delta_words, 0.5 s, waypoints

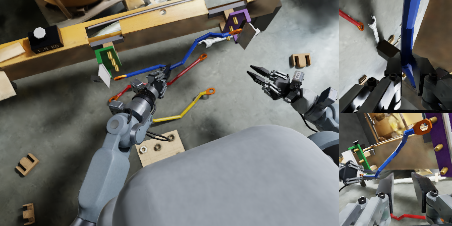R 258 914 297, -85 -3 52, 49 29 82, 25. L 0 976 328, 44 46 77, -20 -79 58, 13. Camera 1206, 0 98 17, 100 0 0

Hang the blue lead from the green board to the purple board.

R tipaway 0 open 1 L left 2 up 6 away 4 tipaway 0 close 13
